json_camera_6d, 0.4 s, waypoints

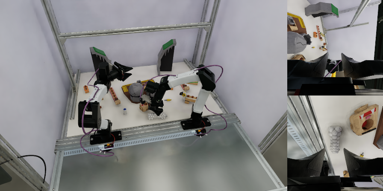R 94 107 1237, -27 72 64, -6 -68 73, 65. L -89 -159 1163, 67 -46 58, 18 -66 -73, 47. Camera 999, 0 -73 -69
{"right": {"position": [0.094, 0.107, 1.237], "rotation": [-0.961, -0.154, -0.227, -0.064, -0.680, 0.731], "gripper": 0.065}, "left": {"position": [-0.089, -0.159, 1.163], "rotation": [-0.721, -0.594, 0.356, 0.182, -0.658, -0.731], "gripper": 0.047}}

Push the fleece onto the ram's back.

{"right": {"position": [0.088, 0.142, 1.273], "rotation": [-0.968, -0.135, -0.211, -0.063, -0.686, 0.724], "gripper": 0.066}, "left": {"position": [-0.088, -0.159, 1.163], "rotation": [-0.721, -0.595, 0.356, 0.181, -0.657, -0.731], "gripper": 0.047}}
